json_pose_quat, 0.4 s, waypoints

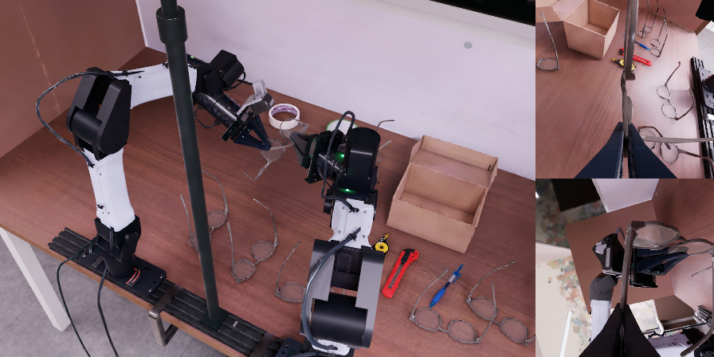R 291 -21 314, 37 93 -6, -26 4 -97, 3. L 327 69 223, 8 -84 -54, -93 -26 26, 4. Camera -430 -374 1021, 60 35 -72, 50 -87 0
{"right": {"position": [0.291, -0.021, 0.314], "rotation": [0.684, -0.692, 0.227, -0.042], "gripper": 0.003}, "left": {"position": [0.327, 0.069, 0.223], "rotation": [0.374, 0.735, -0.482, 0.297], "gripper": 0.004}}

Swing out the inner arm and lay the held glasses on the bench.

{"right": {"position": [0.286, -0.022, 0.316], "rotation": [0.687, -0.692, 0.219, -0.027], "gripper": 0.000}, "left": {"position": [0.327, 0.071, 0.222], "rotation": [0.368, 0.721, -0.498, 0.310], "gripper": 0.000}}
